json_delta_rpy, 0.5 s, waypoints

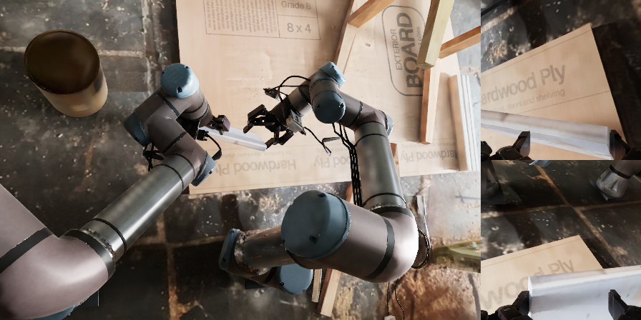R 398 -237 148, -44 52 -73, 45 83 32, 88. L 423 -88 151, -13 -38 -92, 20 90 -40, 88. Camera 189 101 1136, 14 -28 -95, -4 -96 28

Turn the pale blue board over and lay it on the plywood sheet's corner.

{"right": {"position": {"x": -7.0, "y": 4.0, "z": 4.2}, "rotation": {"roll": 2.6, "pitch": 9.1, "yaw": 8.5}}, "left": {"position": {"x": -30.9, "y": 0.5, "z": 9.1}, "rotation": {"roll": 1.5, "pitch": 8.8, "yaw": 8.8}}}
